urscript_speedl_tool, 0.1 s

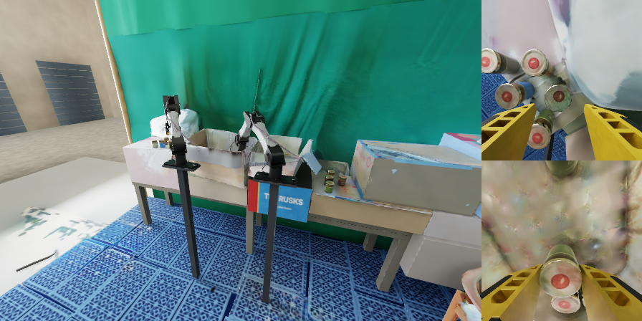R -10 569 1278, -12 98 14, 60 -4 80, 47. L -567 369 1495, -21 92 32, 83 0 55, 64. Camera 767, 0 38 92, 100 0 0

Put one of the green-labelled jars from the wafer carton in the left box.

speedl(in_tool([0.003, 0.006, 0.001, 0.01, 0.05, 0.00]), a=5) # right
rq_move(157) # right
speedl(in_tool([0.000, 0.000, 0.000, 0.00, 0.00, 0.00]), a=5) # left
rq_move(81) # left
